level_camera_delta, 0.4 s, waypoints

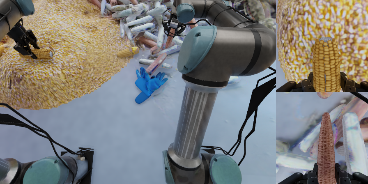R 227 695 698, 1 100 3, -93 0 36, 34. L -530 603 471, 13 97 -19, -3 20 98, 54. Camera 771, 1 92 39, 100 -1 0

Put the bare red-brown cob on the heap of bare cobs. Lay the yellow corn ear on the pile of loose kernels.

R500501500500500500511 L500500500500500500534
